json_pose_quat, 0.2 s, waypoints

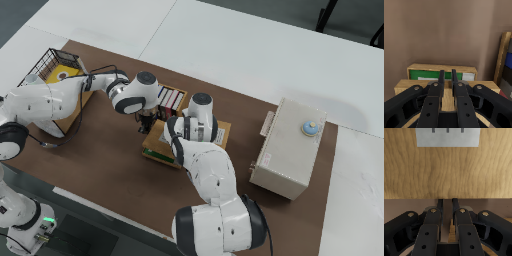R 509 -137 65, -12 7 -99, 99 1 -12, 13. L 508 83 81, -11 8 -99, 99 4 -10, 14. Camera 5 -341 1189, 46 19 -87, 38 -93 0
{"right": {"position": [0.509, -0.137, 0.065], "rotation": [0.067, -0.704, -0.707, 0.018], "gripper": 0.013}, "left": {"position": [0.508, 0.083, 0.081], "rotation": [0.066, -0.691, -0.720, 0.009], "gripper": 0.014}}

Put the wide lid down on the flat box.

{"right": {"position": [0.504, -0.136, 0.060], "rotation": [0.071, -0.703, -0.707, 0.015], "gripper": 0.014}, "left": {"position": [0.502, 0.078, 0.078], "rotation": [0.070, -0.704, -0.707, 0.016]}}
